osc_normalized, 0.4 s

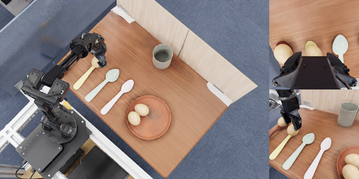R 256 84 52, -2 -2 -100, -24 -97 2, 50. Camera 51 -298 1210, 17 18 -97, 67 -74 -2

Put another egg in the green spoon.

[-0.091, -0.257, 0.110, -0.012, 0.008, 0.291, -1.00]
